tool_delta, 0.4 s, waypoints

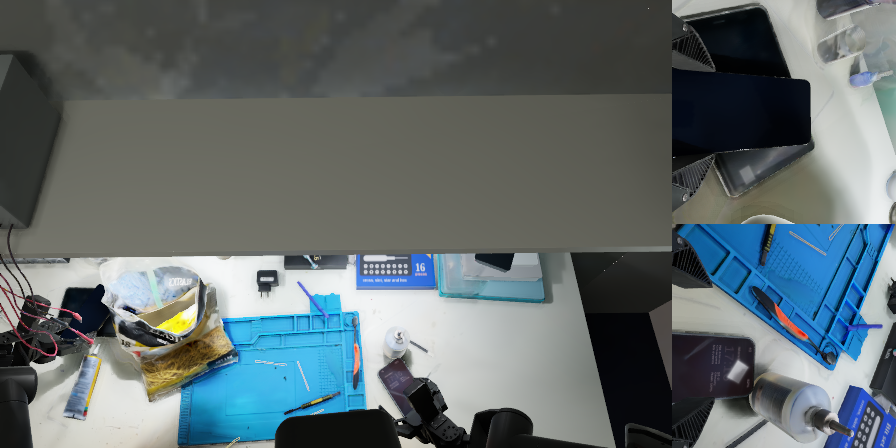R 137 1243 192, -39 76 52, 80 0 60, 96. L -637 1245 343, 24 84 49, 91 -1 -42, 74. Camera 1296, -1 89 45, 100 1 0

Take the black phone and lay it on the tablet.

R487512497496499505501 L513493513502500497483
